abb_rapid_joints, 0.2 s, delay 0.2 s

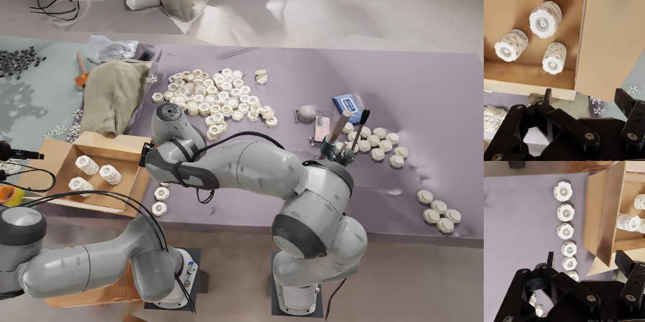R joints 12 6 44 -117 9 136 56, 341 287 299, 2 32 -95, 9 94 32, 87. L joints -65 -40 116 -94 14 118 57, 365 823 262, 37 -14 -92, 8 99 -12, 87. Camera -89 -35 1171, 46 2 -89, 4 -100 0
T_ROB_R: MoveAbsJ [11.8,5.6,44.5,-116.6,8.7,136.3,56.2], vmax, fine, tool0;
T_ROB_R: g_MoveTo 87.2;
T_ROB_L: MoveAbsJ [-65.0,-39.9,116.4,-93.9,14.1,117.8,57.3], vmax, fine, tool0;
T_ROB_L: g_MoveTo 87.0;

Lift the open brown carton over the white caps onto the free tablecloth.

T_ROB_R: MoveAbsJ [21.4,24.2,41.9,-102.2,-2.9,137.6,67.3], vmax, fine, tool0;
T_ROB_L: MoveAbsJ [-82.3,-55.5,125.5,-67.4,21.7,108.2,58.2], vmax, fine, tool0;
T_ROB_L: g_MoveTo 87.6;
